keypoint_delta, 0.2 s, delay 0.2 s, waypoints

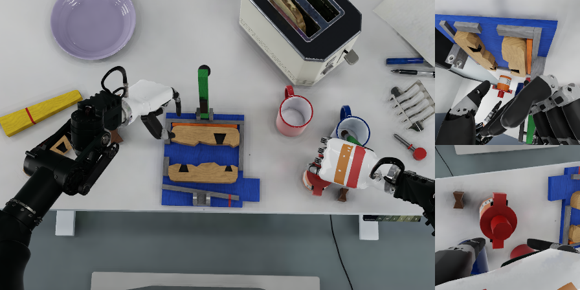R 217 1140 211, -24 97 3, -96 -24 13, 47, tips -51 99 198, -57 164 213, -54 106 159, -75 108 152, -95 111 146. L -89 1174 314, 68 64 -34, 22 27 94, 45, tips 34 104 189, 38 180 197, 42 129 142, 58 138 132, 77 145 123. Camera 1260, 0 97 22, 100 0 0

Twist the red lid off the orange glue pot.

R502503501495499499504501498t500501500i500500500 L499500498503501510501499498t500501500i500499500r500500500
